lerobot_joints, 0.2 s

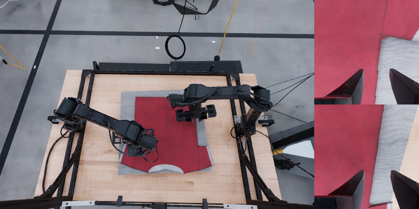R joints -9 104 81 -81 -9 75, 14 -182 122, -19 -19 -96, 10 -98 18, 30. L joints -18 111 91 -76 -12 68, -70 122 123, 22 3 -98, -7 100 1, 30. Camera -296 7 1038, 40 1 -92, 2 -100 0
{"right_j1.pos": -9.3, "right_j2.pos": 103.6, "right_j3.pos": 80.8, "right_j4.pos": -80.9, "right_j5.pos": -9.3, "right_j6.pos": 74.9, "right_grip.pos": 38, "left_j1.pos": -17.5, "left_j2.pos": 111.1, "left_j3.pos": 91.1, "left_j4.pos": -75.8, "left_j5.pos": -11.9, "left_j6.pos": 67.6, "left_grip.pos": 37}

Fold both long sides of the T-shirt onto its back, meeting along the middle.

{"right_j1.pos": -9.3, "right_j2.pos": 103.6, "right_j3.pos": 80.8, "right_j4.pos": -80.9, "right_j5.pos": -9.3, "right_j6.pos": 74.9, "right_grip.pos": 38, "left_j1.pos": -17.5, "left_j2.pos": 111.1, "left_j3.pos": 91.1, "left_j4.pos": -75.8, "left_j5.pos": -11.9, "left_j6.pos": 67.6, "left_grip.pos": 38}
